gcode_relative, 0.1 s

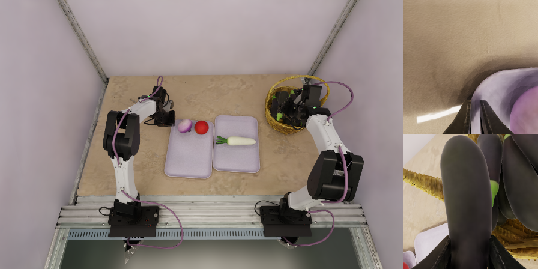R 413 -326 172, 66 14 -74, -34 -82 -47, 31. L 434 180 19, 17 -29 -94, -7 -96 28, 11. Camera -158 18 954, 49 1 -87, 0 -100 -1

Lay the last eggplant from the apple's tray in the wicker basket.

T1 G91 G1 X11.1 Y-8.3 Z-5.9 A0.2 B0.6 C-0.7 S0.0
T2 G91 G1 X0.0 Y0.0 Z0.0 A0.0 B0.0 C0.3 S0.0
